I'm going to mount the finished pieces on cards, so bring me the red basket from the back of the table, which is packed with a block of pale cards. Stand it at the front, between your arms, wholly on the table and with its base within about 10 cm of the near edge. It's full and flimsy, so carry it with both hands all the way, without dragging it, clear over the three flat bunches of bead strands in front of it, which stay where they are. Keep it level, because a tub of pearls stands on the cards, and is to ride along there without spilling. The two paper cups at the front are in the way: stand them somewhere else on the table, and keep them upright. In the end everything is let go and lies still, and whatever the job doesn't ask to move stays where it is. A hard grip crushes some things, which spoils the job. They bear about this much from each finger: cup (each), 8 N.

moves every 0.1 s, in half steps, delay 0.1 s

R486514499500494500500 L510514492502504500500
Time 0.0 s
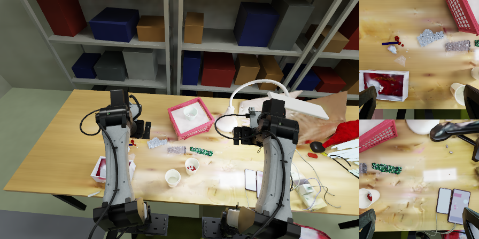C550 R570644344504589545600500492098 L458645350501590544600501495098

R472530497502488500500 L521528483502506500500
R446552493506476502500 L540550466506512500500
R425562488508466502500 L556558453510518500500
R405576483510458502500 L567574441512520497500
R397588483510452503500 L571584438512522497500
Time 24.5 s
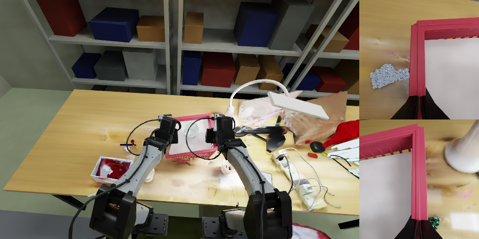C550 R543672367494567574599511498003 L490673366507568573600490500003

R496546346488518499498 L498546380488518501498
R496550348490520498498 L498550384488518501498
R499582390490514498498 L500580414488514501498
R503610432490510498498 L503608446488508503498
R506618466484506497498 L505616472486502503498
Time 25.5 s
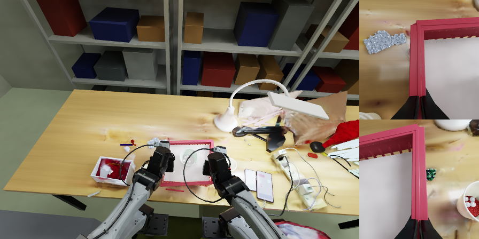C550 R541687341501566575599511489003 L489687345515567573599489489003

R503564484486502499498 L499566486486498503498
R503560484484502499498 L499560484484498503498
R501552484486502499514 L499552484484498503514
R501548486486502499507 L499548486486498503507
R505544484486502497529 L503542484484500503529
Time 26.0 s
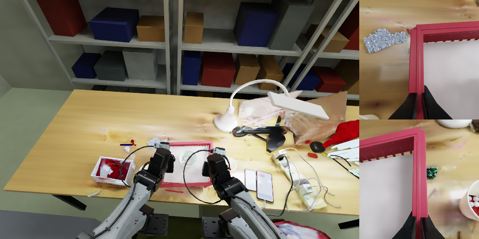C550 R540688341498565576599513491012 L488689346512565575599490492012

R513544483484506495523 L511544477480506501524
R515540485484506493513 L513540477482508499512
R517540487486508493500 L515534479484510499500
R517538489488508493500 L517534479486510499500
R517536489488508493500 L517534479486510499500
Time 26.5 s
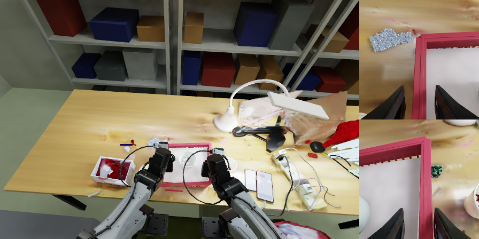C550 R539689340496566575599514493035 L487690346510566574599491495035

R517536489488508493500 L517534479486510499500
R517536489488508493500 L515534479484510499500
R518530491490508495500 L515532481486510499500
R516526493492508494500 L515526485490510497500
R516522493494506496500 L513518487492508496500
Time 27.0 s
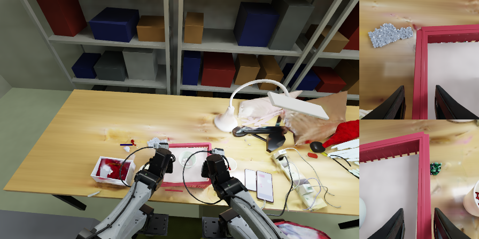C550 R539691340498569573599512491035 L488693344511570571599491494035

R512514495496506496500 L510510494496506498500
R506506498 L506504496
R504502500
hold
hold
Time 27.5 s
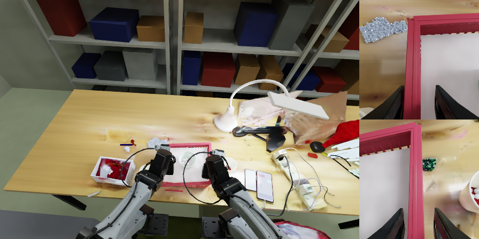C550 R541693339501570572599510488035 L489694343513571569599490491035

hold
R499484486 L495484486500500500505
R501470470 L493470472500500500505
R502434462506500504513 L488434465504500498511
R502400464510500505513 L486400469510498496509
R507370482516500507521 L483370485514496493519
